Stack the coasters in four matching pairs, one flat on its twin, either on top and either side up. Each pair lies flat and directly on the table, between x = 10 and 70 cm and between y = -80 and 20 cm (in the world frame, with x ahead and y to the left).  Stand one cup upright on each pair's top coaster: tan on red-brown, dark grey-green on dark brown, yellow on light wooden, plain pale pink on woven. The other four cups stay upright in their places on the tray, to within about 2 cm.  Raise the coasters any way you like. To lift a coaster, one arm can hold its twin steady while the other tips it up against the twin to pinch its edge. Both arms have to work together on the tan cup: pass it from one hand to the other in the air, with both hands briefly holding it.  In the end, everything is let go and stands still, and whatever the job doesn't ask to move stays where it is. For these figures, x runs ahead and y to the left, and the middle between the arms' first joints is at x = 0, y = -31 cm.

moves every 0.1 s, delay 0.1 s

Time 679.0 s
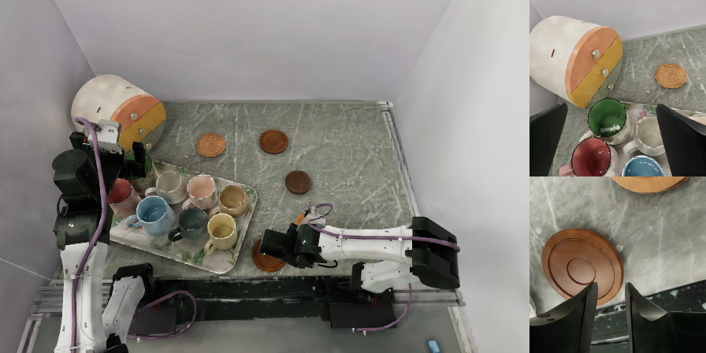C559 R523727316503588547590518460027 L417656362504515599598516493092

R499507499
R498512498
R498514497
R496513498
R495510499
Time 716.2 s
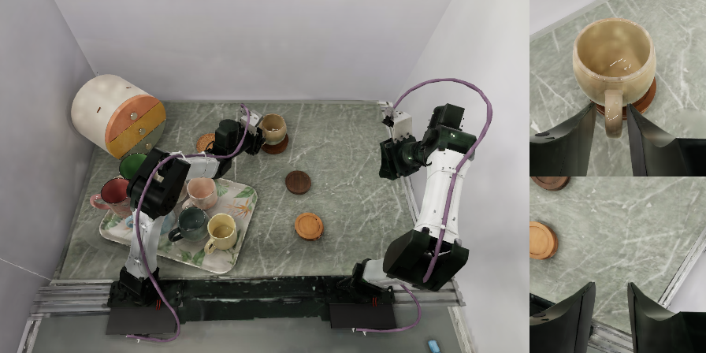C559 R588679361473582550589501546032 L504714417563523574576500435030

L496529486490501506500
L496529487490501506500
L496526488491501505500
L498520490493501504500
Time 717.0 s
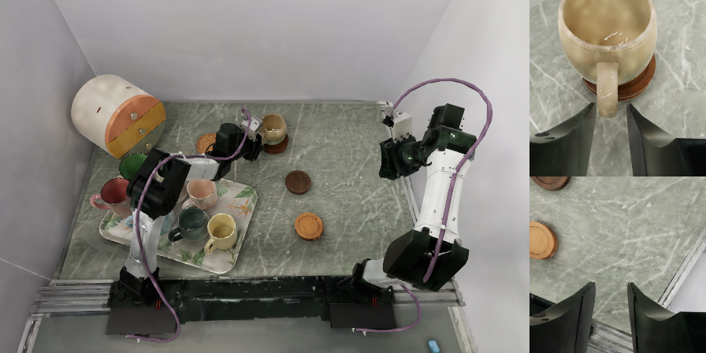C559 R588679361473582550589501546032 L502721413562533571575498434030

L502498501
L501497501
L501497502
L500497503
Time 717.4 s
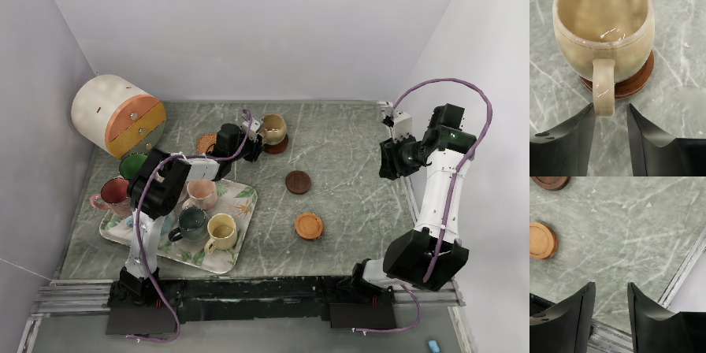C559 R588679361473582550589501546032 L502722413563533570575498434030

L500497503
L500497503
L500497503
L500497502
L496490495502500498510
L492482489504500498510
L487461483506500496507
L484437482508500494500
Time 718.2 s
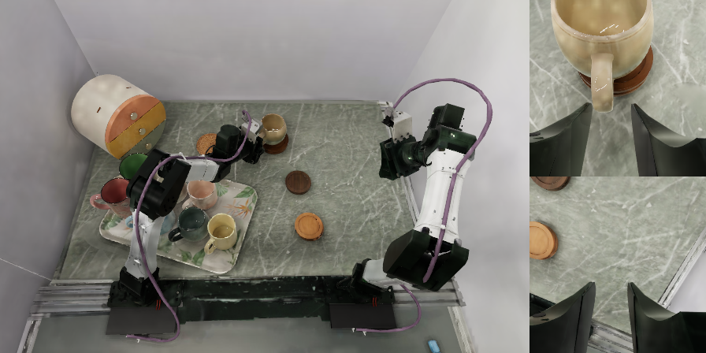C559 R588679361473582550589501546032 L501722410562534570575498434040

L480425477506499497500
L475430470500498500500
L469460461492498506500
L465490457486497510500
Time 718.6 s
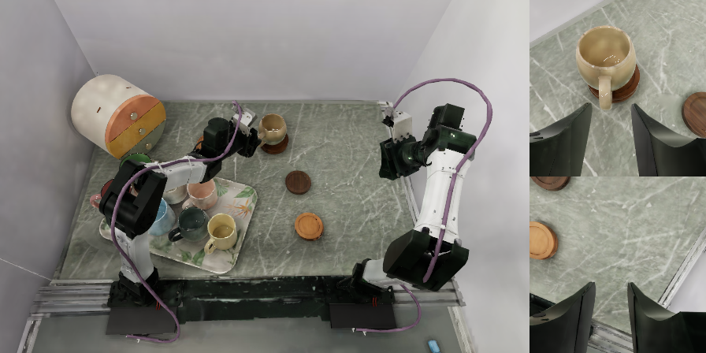C559 R588679361473582550589501546032 L497694403564523573575501434040

L464513456482496512500
L470526466483496512500
L470522466484496511500
L469516464485497511500
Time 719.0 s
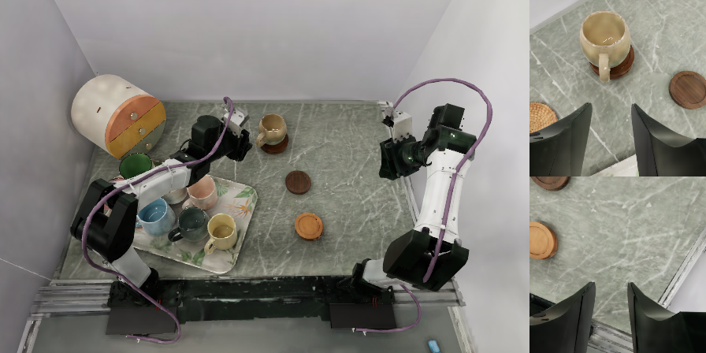C559 R588679361473582550589501546032 L491693394561534571576500435040

L465512457484497511500
L471508465488497509500
L470510464487497509494
L468517462485496510494
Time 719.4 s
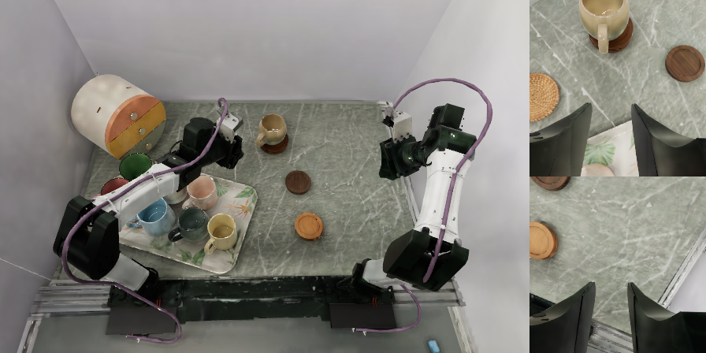C559 R588679361473582550589501546032 L484690384557544569577499437039

L464521456483496512500
L470518463486496510500
L470520463487497510500
L471525465486497510500
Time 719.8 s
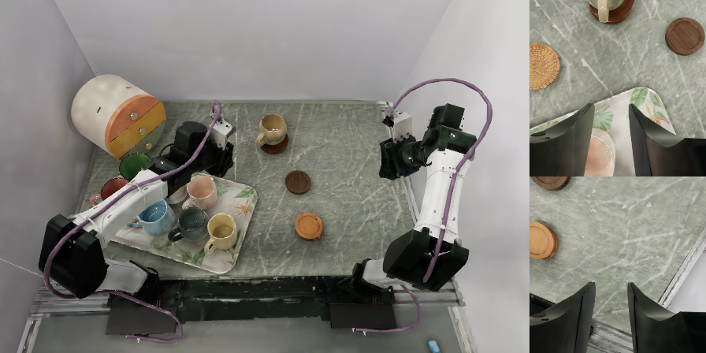C559 R588679361473582550589501546032 L477690375553554566578499438034

L471529464486497510500
L473526467487497509500
L479521475490497507500
L484523482492498506500
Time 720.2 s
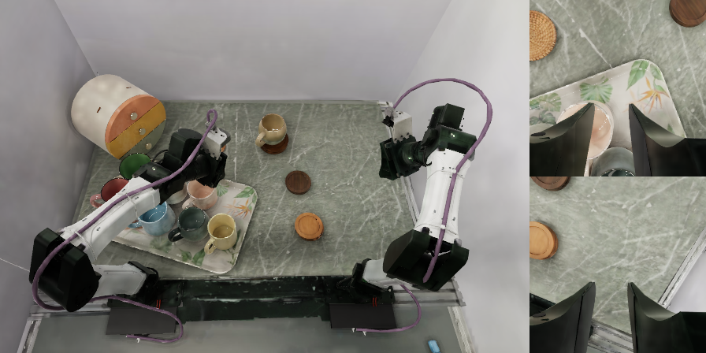C559 R588679361473582550589501546032 L472694366548562562579499439034

L488525488493498505500
L490527490494498504500
L491524492495498503500
L492521494496498502500
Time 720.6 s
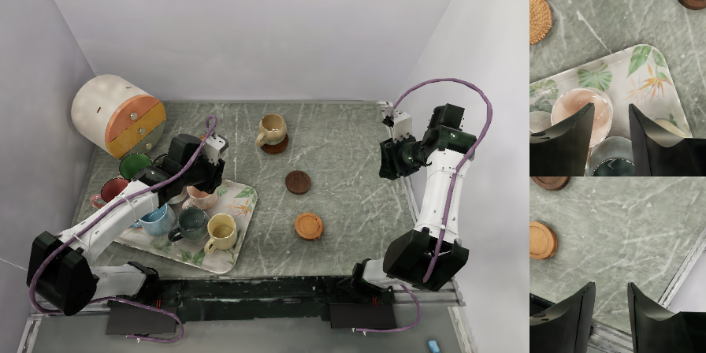C559 R588679361473582550589501546032 L469699363546567559580499440034

L494517496498498501500
L495515498
L495513498
L495509499
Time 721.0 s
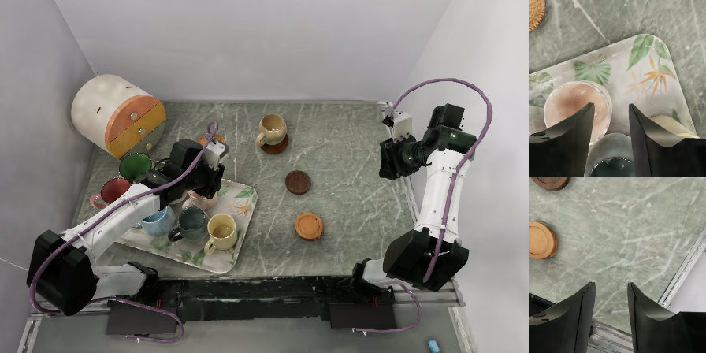C559 R588679361473582550589501546032 L469703362545568558580499440034

L496506499
L496504500
L496505499
L495505499
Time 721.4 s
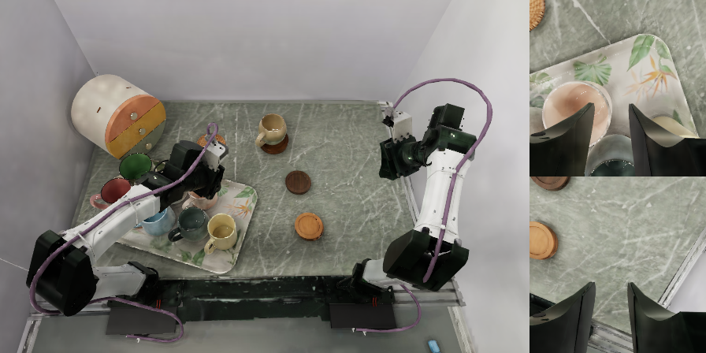C559 R588679361473582550589501546032 L469703362545568558580499440034

L495506498
L496505499
L497503499
hold
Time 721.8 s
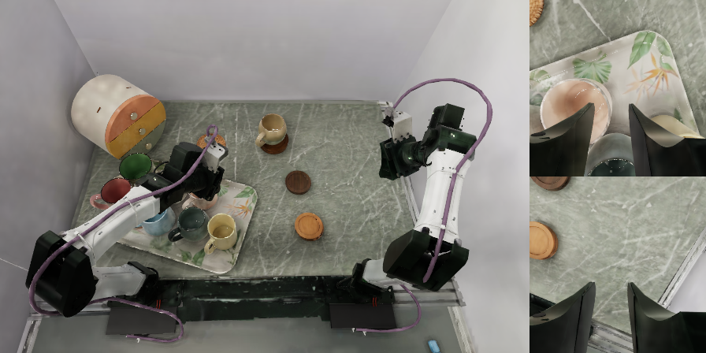C559 R588679361473582550589501546032 L468704361544568558580499440034

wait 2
L499507503
L498515505
L499521505
L500523504
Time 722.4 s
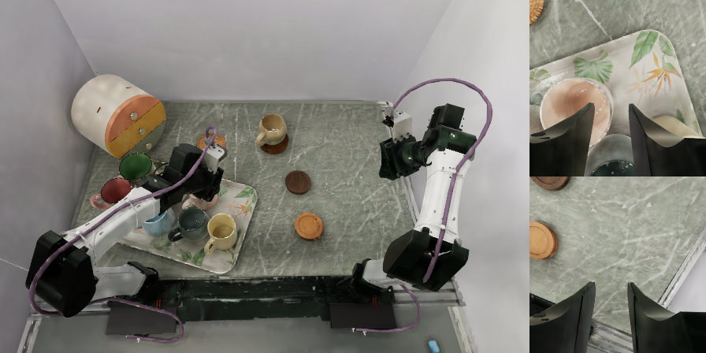C559 R588679361473582550589501546032 L467707362544568559581499441034

L502521503
L503515503
L503512504
L503511504
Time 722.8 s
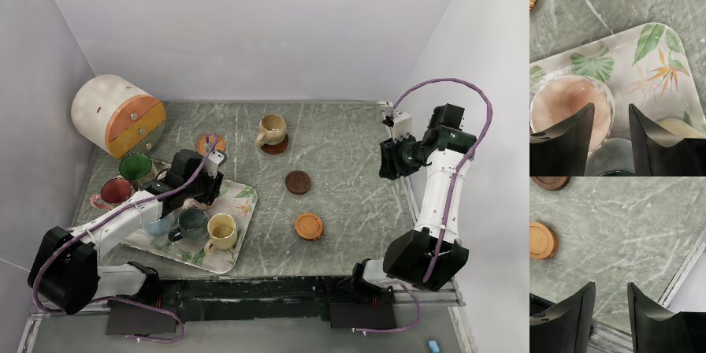C559 R588679361473582550589501546032 L467712362544568559581499441034

L502513503
L501514501
L501513501
L501512501
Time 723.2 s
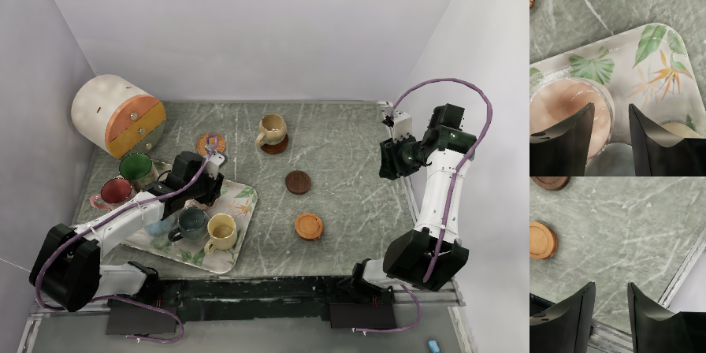C559 R588679361473582550589501546032 L467714362544567559581499441034

L502510501
L501509501
L501507501498501501466
L501506501498501501466
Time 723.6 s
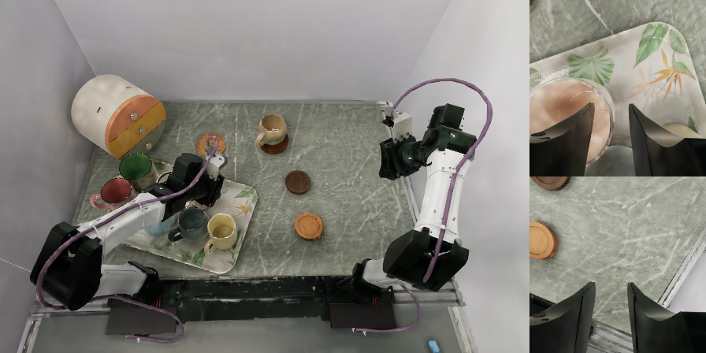C559 R588679361473582550589501546032 L467716362544567560581499441022

L501506500498501501479
L501506500
L501506500
L501505499
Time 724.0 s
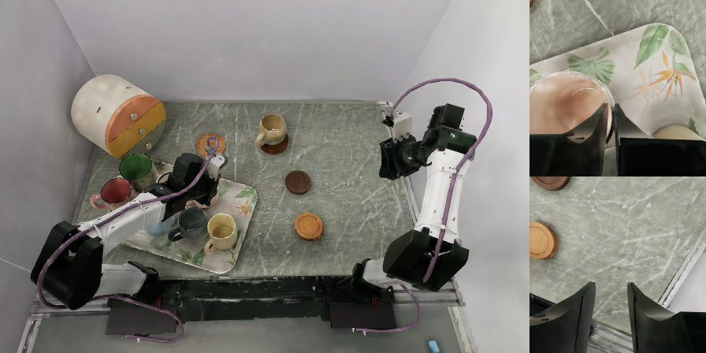C559 R588679361473582550589501546032 L468716363544567560581499441005

L500505498497501501496
L499505497497501501496
L499505496497501501496
L499505496497501501496
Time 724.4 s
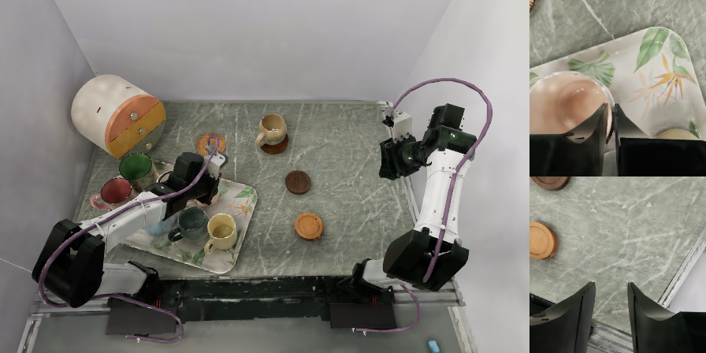C559 R588679361473582550589501546032 L468716364544566560581499441005

L499505496497501501496
L499505496497501501496
L499505495497501502496
L498505495497501502496
L498505495497501502496
L498505495
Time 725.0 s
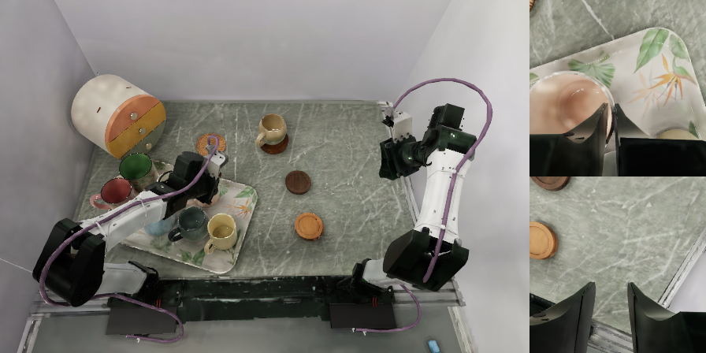C559 R588679361473582550589501546032 L468716364545567560581499441005

L498505495
L498505495
L498505495
L499490498
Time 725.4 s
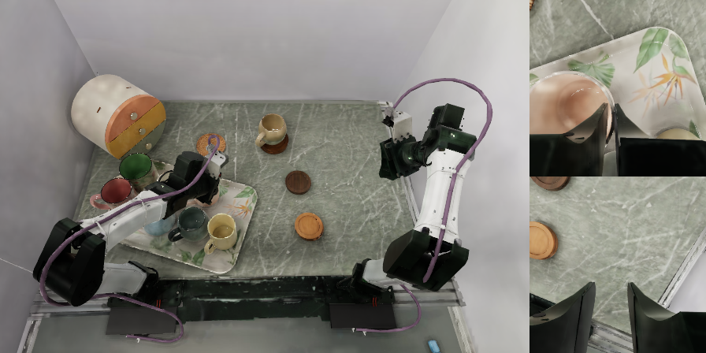C559 R588679361473582550589501546032 L468716364545567559580499441005

L500476502
L501456504
L503438509
L505419514507499496496
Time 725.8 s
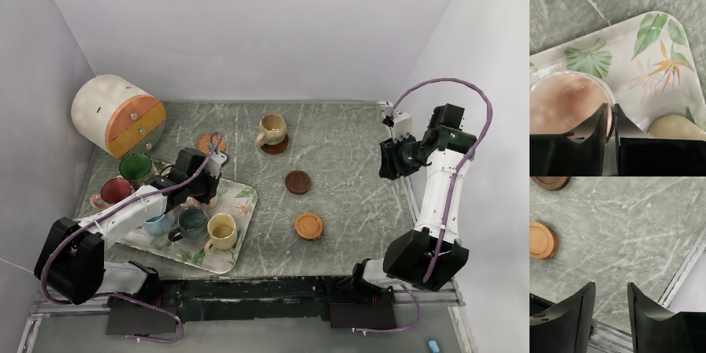C559 R588679361473582550589501546032 L467714361541575552580497440005

L507426518511499494496
L507422518513499493496
L505421521511499494496
L505429521512499494496
